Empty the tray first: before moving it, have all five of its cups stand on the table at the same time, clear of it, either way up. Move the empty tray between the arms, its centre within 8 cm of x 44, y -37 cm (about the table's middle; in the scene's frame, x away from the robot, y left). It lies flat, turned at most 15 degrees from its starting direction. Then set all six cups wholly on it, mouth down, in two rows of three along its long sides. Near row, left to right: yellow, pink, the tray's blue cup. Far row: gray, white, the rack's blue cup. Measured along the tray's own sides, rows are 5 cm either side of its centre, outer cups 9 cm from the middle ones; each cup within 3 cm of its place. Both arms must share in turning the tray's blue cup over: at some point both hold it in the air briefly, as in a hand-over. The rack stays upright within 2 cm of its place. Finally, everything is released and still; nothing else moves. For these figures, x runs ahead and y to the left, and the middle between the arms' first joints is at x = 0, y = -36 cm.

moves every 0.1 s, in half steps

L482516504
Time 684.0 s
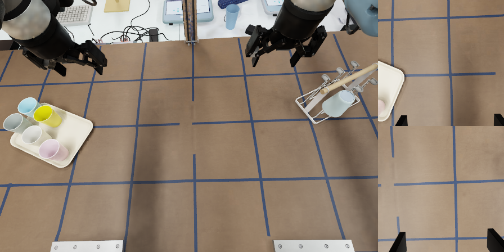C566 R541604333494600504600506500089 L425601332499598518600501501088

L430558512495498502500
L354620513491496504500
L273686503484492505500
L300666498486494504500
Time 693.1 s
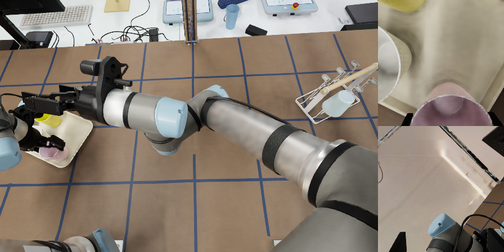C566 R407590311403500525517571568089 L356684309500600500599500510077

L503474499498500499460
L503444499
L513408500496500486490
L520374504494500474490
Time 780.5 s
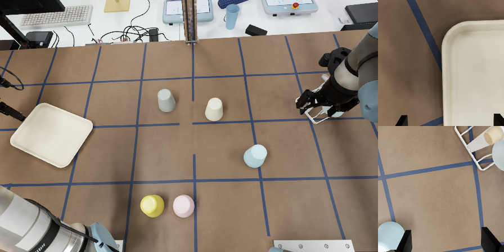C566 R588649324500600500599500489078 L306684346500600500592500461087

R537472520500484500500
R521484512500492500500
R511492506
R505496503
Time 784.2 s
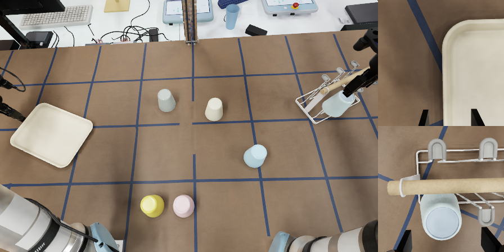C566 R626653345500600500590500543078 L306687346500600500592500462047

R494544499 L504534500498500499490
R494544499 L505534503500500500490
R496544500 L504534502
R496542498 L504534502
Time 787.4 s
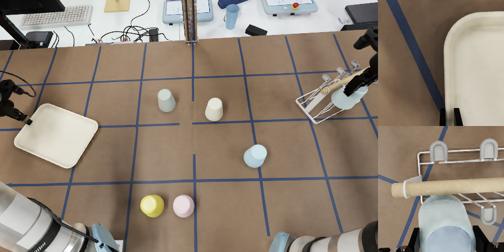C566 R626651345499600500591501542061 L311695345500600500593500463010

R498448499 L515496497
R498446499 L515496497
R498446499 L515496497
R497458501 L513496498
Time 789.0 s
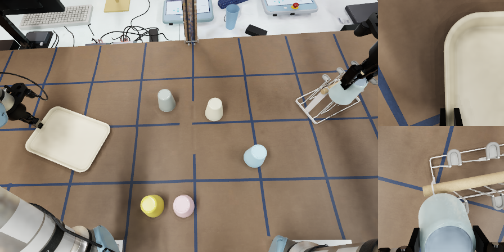C566 R615639342500600500596500529061 L325695340500600499593500464010

R458500489500516500490 L546496486
R458500489500516500490 L548496487
R458500489500514500490 L546496486
R458500489500514500490 L548498487500498500490
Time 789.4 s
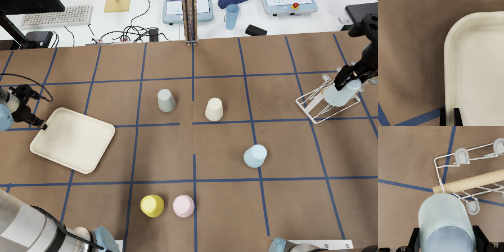C566 R611639341500600500597500523061 L330695338500600500594500465010

R458500489500516500490 L546498486
R457500488500516500490 L548498487
R458502489500516500490 L546498486
R458502489500516500490 L546496486
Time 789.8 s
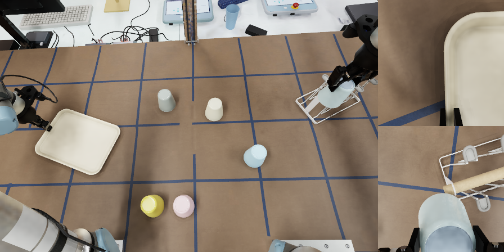C566 R606640340500600500599500516061 L336695336500600499594500465010

R458502489500516500490 L547496485502498501490
R458502489500516500490 L547496485
R458504489500516500490 L546496486
R458504489500516500490 L546498486
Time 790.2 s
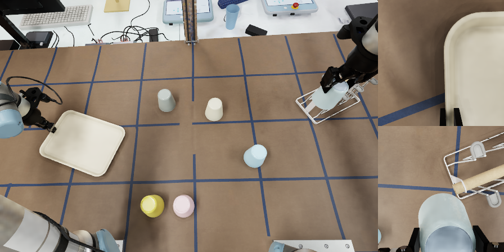C566 R601640339500600499600500510061 L341695334500600500594500466010

R458504489500516500490 L548498487
R457504488502516501490 L549498486500498500490
R458506489502514501490 L548498487
R458506489502514501490 L548496487
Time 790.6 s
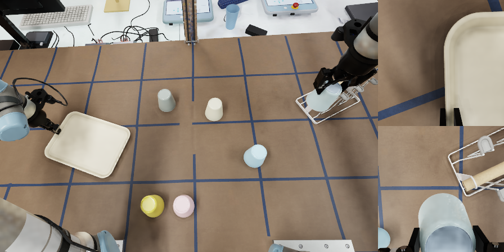C566 R596641338500600500600500503061 L347695333500600500594500467010

R458506489500516500490 L548496487
R458506489500516500490 L548496487
R457506488500516500490 L548498487500498500490
R457506488500516500490 L548498487
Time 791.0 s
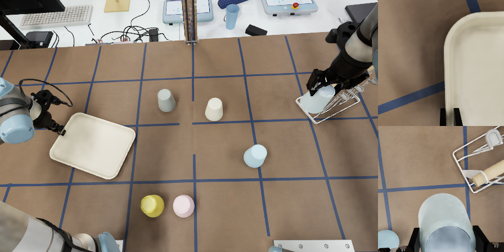C566 R591642336500600500600500496061 L353695331500600500594500467010

R457506488500516500490 L548498487
R457506488500516500490 L548498487
R461506488500516500490 L547498489
R461506488500516500490 L547496489502498501490
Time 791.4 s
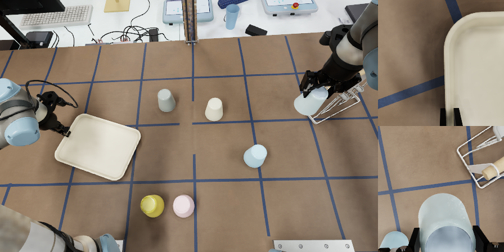C566 R587642335500600500599500490061 L358695329500600499595500468009

R461506488500516500490 L547496489
R458506489500516500490 L549496490
R458506489500516500490 L549498490
R457506488500516500490 L549498490
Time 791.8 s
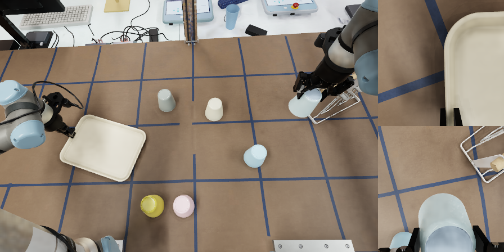C566 R582643334500600500599500483061 L364695328500600500595500469009

R457508488500516500490 L549498490500498500490
R457508488500516500490 L550498488
R460506490500514500490 L547498489
R460506490501514498490 L548498492
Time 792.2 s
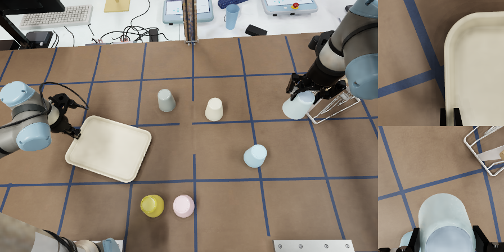C566 R577644333500600499597500477061 L369695327500600500595500469009

R460506490501514498490 L548498492
R458506489502516501490 L549498493500498500491
R461506488502516501490 L548498492
R459506487500516500490 L549498493
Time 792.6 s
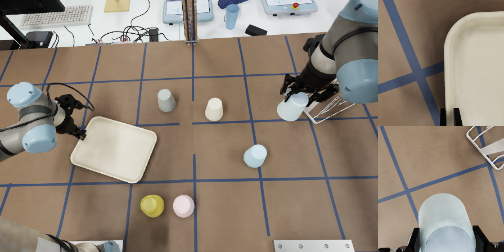C566 R573645331500600500596500471061 L375695326500600499595500470009

R458506489500516500490 L549496493
R458506489500516500490 L549496493
R458506489500514500490 L549496493
R459508487500514500490 L549498493
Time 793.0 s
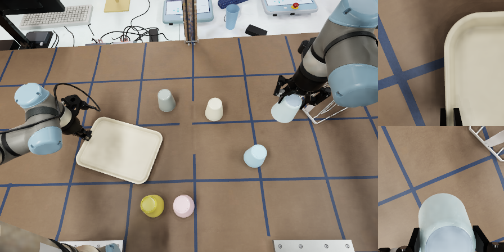C566 R568646330500600500593500464061 L381695325500600499595500470009

R459508487500516500490 L549498495
R459508487500516500490 L549498495
R459506487500516500490 L549498495
R458506489500516500490 L549498495
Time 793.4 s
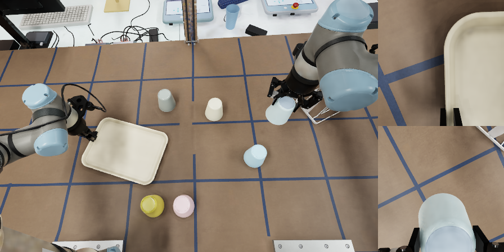C566 R563647329500600500591500458061 L387695324500600499595500470009

R458506489500516500490 L550498496
R458506489500516500490 L550498496
R458506489502516501490 L550498496
R459508487502516501490 L550498496
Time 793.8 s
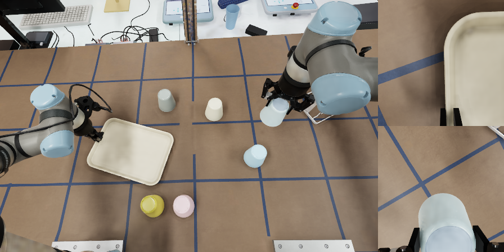C566 R558648328500600500588500452061 L392695323500600499595500470009

R459508487500516500490 L549498497
R458506489500516500490 L549498497
R458506489500514500490 L549498497
R458508489500514500490 L549498497
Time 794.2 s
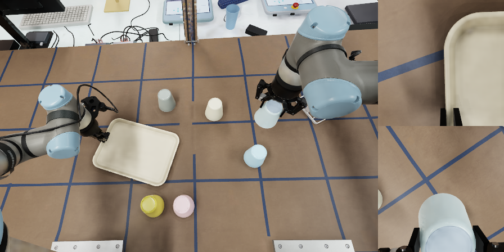C566 R553648327500600500585500447061 L398695323500600499595500470009

R459508487500514500490 L549498497
R459510487500516500490 L551498498
R459510487500516500490 L551498498
R459510487500516500490 L551498498
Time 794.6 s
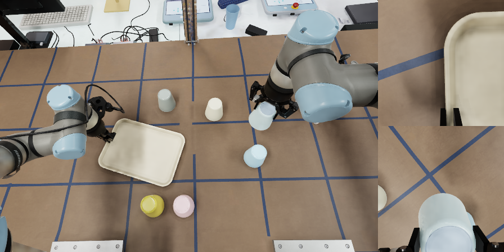C566 R549649325500600500581500441061 L404695322500600499595500470009

R461508488500516500490 L549498497
R460508490500516500490 L548498499
R460508490500516500490 L550498500
R458508489500516500490 L550498500
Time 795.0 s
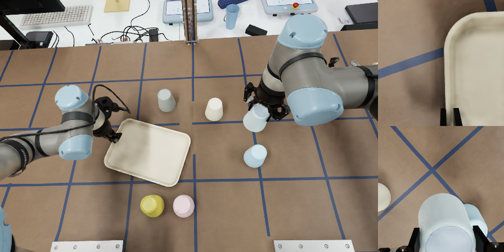C566 R544650324500600500577500436061 L410695322500600499595500470009

R459510487500516500490 L550498500
R459510487500516500490 L549498502
R459510487500516500490 L549498502
R459510487500516500490 L551498503
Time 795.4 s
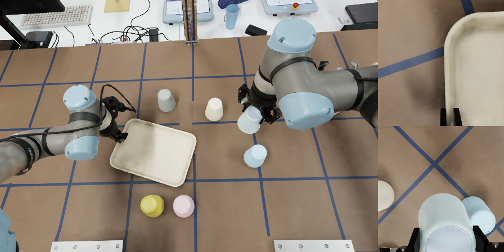C566 R539651323500600500572500431061 L416694322500600499595500470009

R459508487500516500490 L551498503
R459508487500516500490 L552500501
R459508487500516500490 L552500501
R458510489500516500490 L552500501
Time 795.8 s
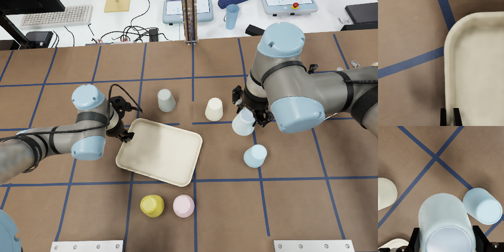C566 R534652322500600501568500426061 L421694322500600499595500470009

R461510488499514502490 L549500502
R461510488499514502490 L549500502
R461508488499514502490 L549500502
R458508489500516500490 L551500503
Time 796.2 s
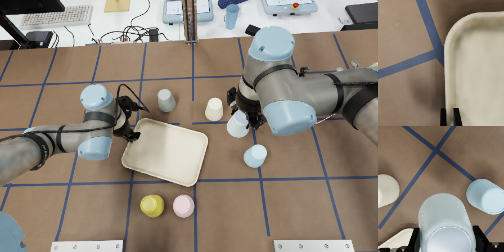C566 R530653320500600500563500422061 L427694322500600499595500470009

R458508489500516500490 L551500503
R458508489500516500490 L551498503
R458508489500516500490 L552498501
R458508489500516500490 L552498501
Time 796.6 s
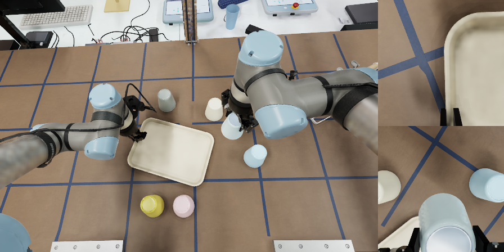C566 R525654319500600500558500418061 L433694322500600499595500470009

R460506490500516500490 L549500502
R462508491500516500490 L549500502
R462510491500516500490 L549500502
R465516492500516500490 L549500502
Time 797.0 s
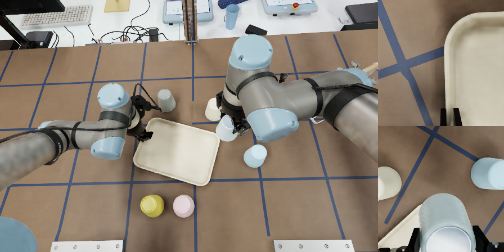C566 R520655318500600500552500415061 L439694322500600499595500470009

R468520492500516500490 L549500502
R473526492500512500490 L549500502
R477528492500508500490 L547500501
R483526493 L538500501
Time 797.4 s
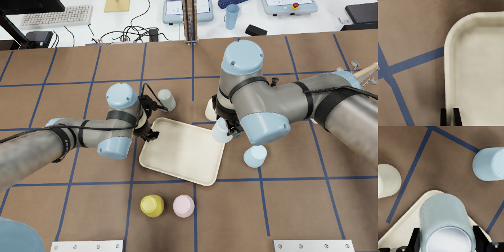C566 R517657317500600500547500412061 L444694322500600499595500470009

R489526496 L536500501
R493526496 L533498502
R495528497 L533498502
R497522496 L526498503
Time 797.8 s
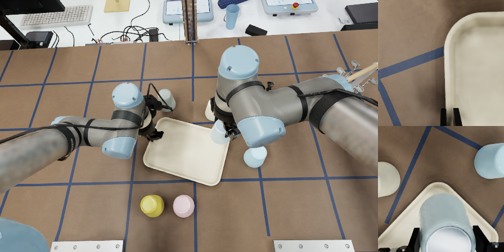C566 R516660317500600500547500412061 L448694322500600499595500470009

R497520496 L524500502
R499520497 L522500501
R499520497 L522500501
R499520497 L522500501
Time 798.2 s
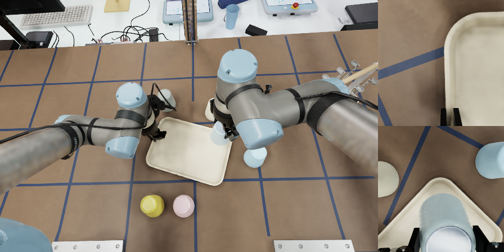C566 R516663317500600500547500412061 L451694323500600499595500470009

R499516497 L520500502
R499516497 L518500501
R499516497 L518500501
R499516497 L516502500
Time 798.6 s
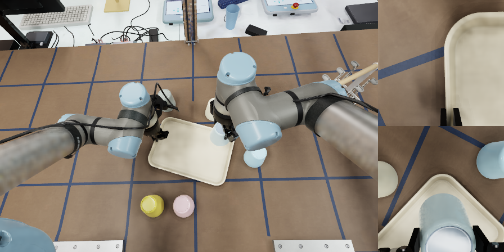C566 R516664317500600500547500412061 L453694323500600499595500470009

R499514497 L515502501
R499514497 L513502500
R499512497 L513502500
R499512497 L511500501
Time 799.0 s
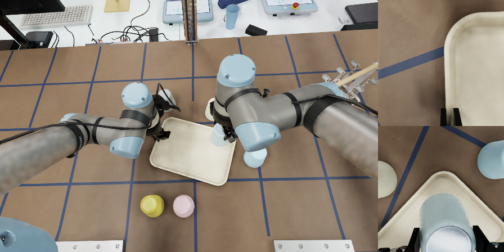C566 R516666317500600500547500412061 L454695323500600499595500470009

R499510497 L509502500
R499510497 L506502501
R501510498 L506504501
R501510498 L504504500
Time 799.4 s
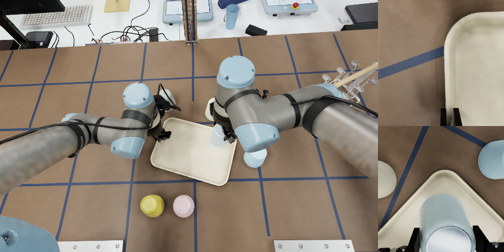C566 R516667317500600500547500412061 L455695322500600499595500470009

R501510498 L504504502
R501510498 L504504502
R499510497 L504504502
R501510498 L504504502
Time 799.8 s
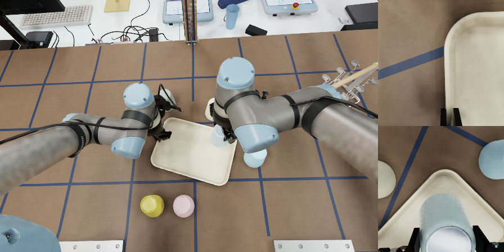C566 R516668317500600500547500412061 L455695323500600499595500470009

R499510497 L502504501
R499508497 L502504501
R501506498 L503504499500498500528
R501504498 L503504499500498500528
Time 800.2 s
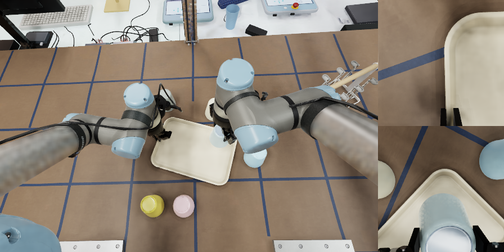C566 R516669317500600500547500412061 L455695323500600500596500470009

L501504498500498500528
L501504498500500500528
L501502498500500500516
hold
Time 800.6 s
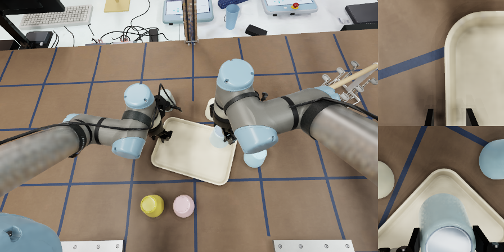C566 R516669317500600500547500412061 L455696323500600500596500471036

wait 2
L503474504500498500500
L502446508500494500500
L503428527500478500540
L506414547502464501540
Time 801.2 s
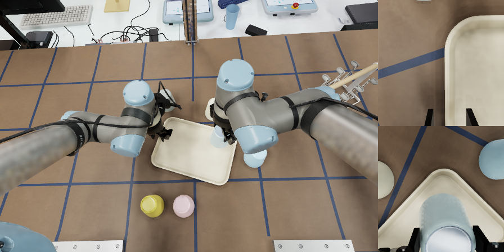C566 R516669317500600500547500412061 L456692324500600499597500474037

L508420561502450501540
L509426571502442501540
L510434578500438500536
L509440580501436498521
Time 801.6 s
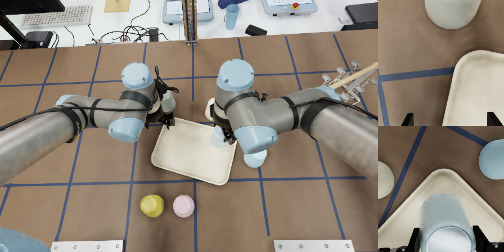C566 R516669317500600500547500412061 L457683331500600500600500496077

L509446580500434500511
L509446580501434498510
L509448580500434500500
L509448580500434500500
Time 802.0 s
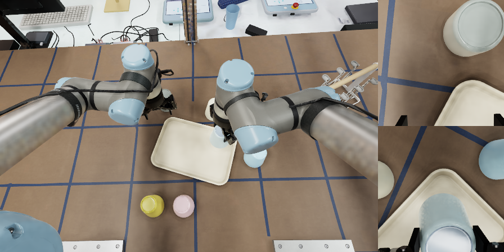C566 R516669317500600500547500412061 L458677341500600500597500523088

L509454571500442500500
L507460563500450500500
L505470553500464500500
L505480549500478500500
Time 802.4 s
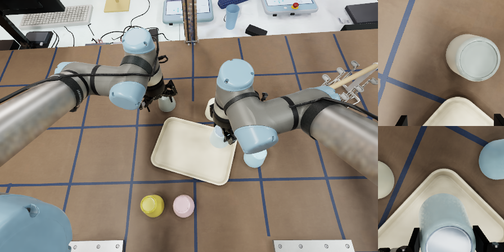C566 R516669317500600500547500412061 L459672348500600500590500543088

L505486546500488500500
L503490545500494500500
L501492535
L501494532
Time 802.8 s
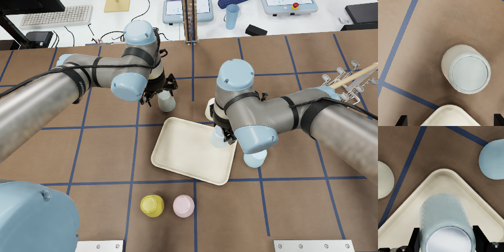C566 R516669317500600500547500412061 L460671353500600500589500546088

L502494530
L500496530
L501496528
L501496528
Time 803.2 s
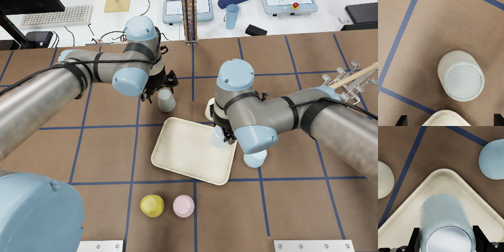C566 R516669317500600500547500412061 L461670356500600500588500547088

L502496526
L500496525
L499496522
L500496521
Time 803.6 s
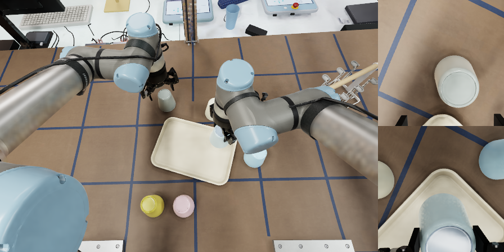C566 R516669317500600500547500412061 L461670359500600500588500547088

L499496518
L499496518
L499496515
L499496515
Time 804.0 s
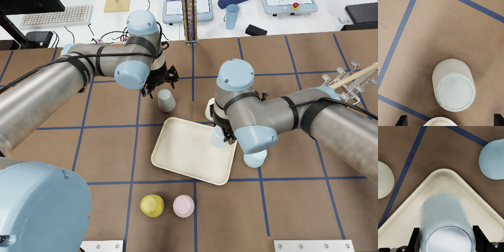C566 R516669317500600500547500412061 L461670361500600500588500547088

L500496513
L498496512
L499496511
L499498511
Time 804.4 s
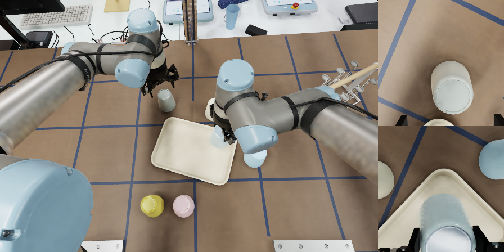C566 R516669317500600500547500412061 L461670362500600500588500547088

L499498511
L499498511
L499498511
L499496511
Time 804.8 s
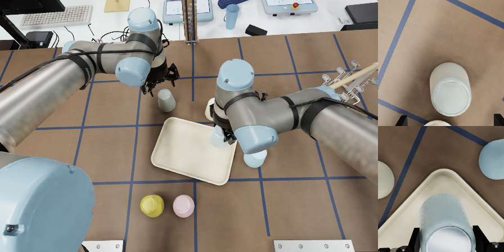C566 R516669317500600500547500412061 L462670363500600500588500547088

L499496511
L499496511
L497496510
L498498508
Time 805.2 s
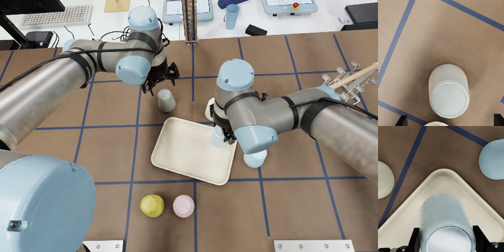C566 R516669317500600500547500412061 L462670364500600500588500547088

L497498505
L497498505
L498498504
L496498503
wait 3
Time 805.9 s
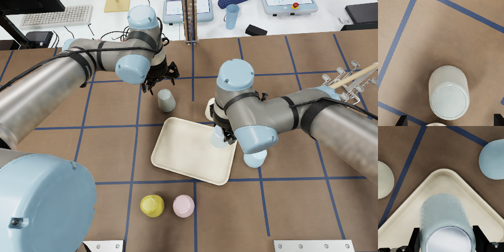C566 R516669317500600500547500412061 L461669365500600500588500547088

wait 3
R500510500 L502510501
R501520498 L503522504
R501530498 L502532505
R502538496 L502542505
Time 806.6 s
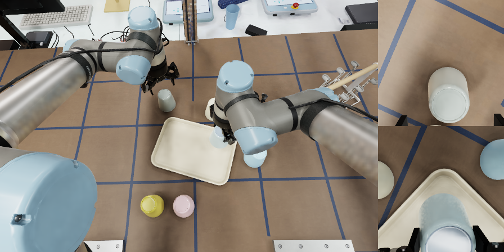C566 R516671317500600500547500412061 L461671365500600500588500547088

R502540496 L503546504
R504542497 L501548503
R503542499 L502546501
R501544498 L500544500
